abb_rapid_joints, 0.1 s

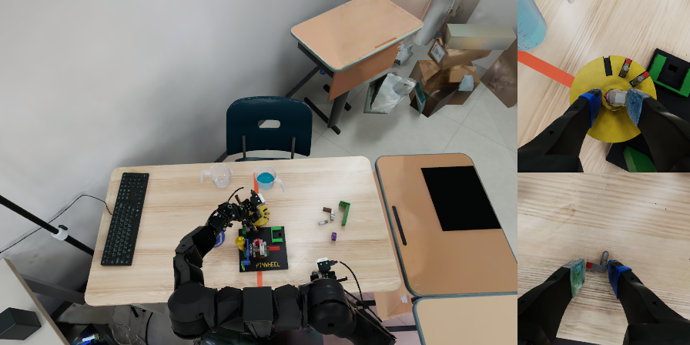R joints -27 42 -27 83 40 -9 1, 171 -225 13, 63 10 -77, 16 -99 0, 21. L joints -51 -12 72 40 -41 -31 21, 391 -7 87, 29 -57 -77, -89 -45 0, 24. Camera -87 -10 1242, 50 0 -87, -3 -100 -2
T_ROB_R: MoveAbsJ [-27.0,41.8,-27.5,82.8,39.8,-9.4,1.0], vmax, fine, tool0;
T_ROB_R: g_MoveTo 21.3;
T_ROB_L: MoveAbsJ [-51.1,-12.2,72.3,39.9,-40.8,-31.3,20.6], vmax, fine, tool0;
T_ROB_L: g_MoveTo 23.7;

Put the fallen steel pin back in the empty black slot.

T_ROB_R: MoveAbsJ [-26.5,41.3,-27.9,82.5,39.4,-9.5,0.9], vmax, fine, tool0;
T_ROB_R: g_MoveTo 12.9;
T_ROB_L: MoveAbsJ [-51.2,-11.9,72.3,38.9,-40.8,-31.9,20.0], vmax, fine, tool0;
T_ROB_L: g_MoveTo 13.0;
